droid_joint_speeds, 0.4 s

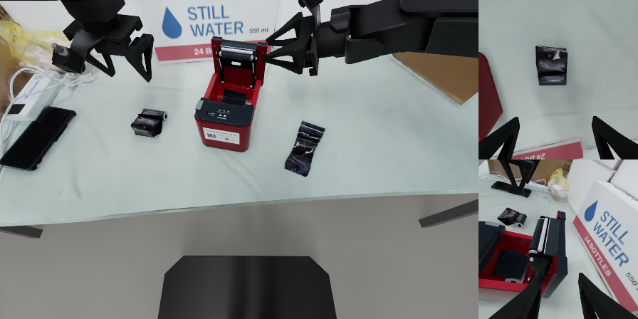R joints -85 39 104 -87 -61 23 -6, 618 -36 149, 26 90 -35, 95 -17 27, 38. L joints 103 -45 -113 101 -70 -40 70, 567 241 135, 1 -1 -100, 20 98 -1, 75. Torso joints 140. Base. Camera 216 24 408, 50 1 -87, 0 -100 0

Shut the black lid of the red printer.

[0.06, 0.07, 0.00, -0.44, 0.65, -0.60, 0.06, 0.75, 0.00, 0.00, 0.00, 0.00, 0.00, 0.00, 0.00, 0.24, 0.000, 0.000, 0.000, 0.000]
